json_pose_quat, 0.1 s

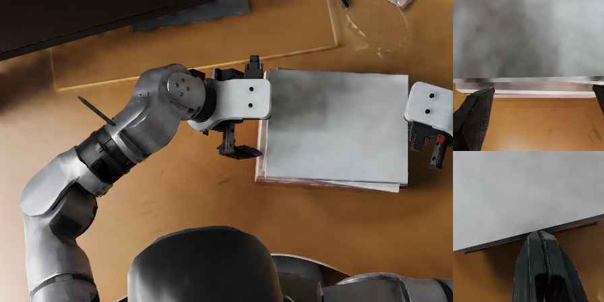R 206 -293 80, 22 43 -88, 89 -45 0, 0. L 249 -89 76, -17 -65 -74, -97 22 4, 81. Camera 77 -14 965, 16 -3 -99, -17 -99 0
{"right": {"position": [0.206, -0.293, 0.080], "rotation": [0.130, -0.825, -0.508, -0.210], "gripper": 0.000}, "left": {"position": [0.249, -0.089, 0.076], "rotation": [0.291, 0.588, -0.725, 0.211], "gripper": 0.081}}

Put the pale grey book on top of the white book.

{"right": {"position": [0.200, -0.297, 0.078], "rotation": [0.133, -0.826, -0.508, -0.206]}, "left": {"position": [0.250, -0.090, 0.079], "rotation": [0.287, 0.580, -0.731, 0.217], "gripper": 0.082}}
